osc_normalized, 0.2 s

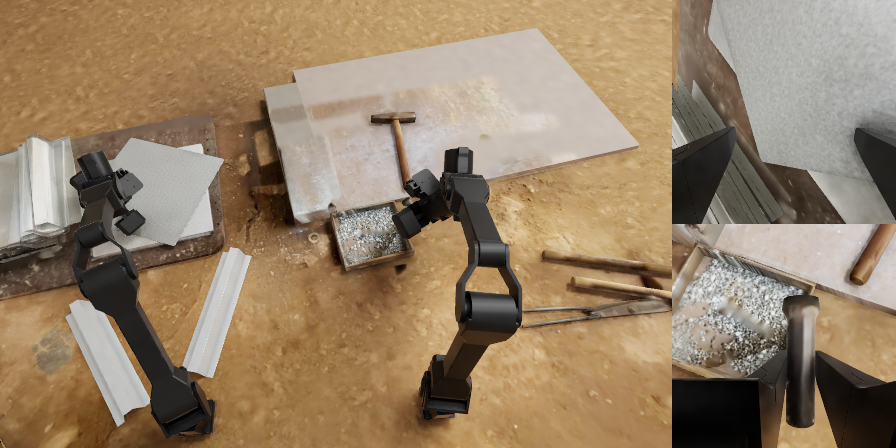R 408 -258 107, 42 26 -87, 52 -86 -1, 15. L 522 534 51, 44 50 -75, -48 -57 -66, 84. Camera -119 -40 925, 53 -2 -85, -6 -100 -1

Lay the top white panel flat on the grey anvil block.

[0.000, 0.000, 0.000, 0.000, 0.000, 0.000, 1.00, -0.013, -0.029, 0.009, 0.008, -0.024, -0.010, -1.00]
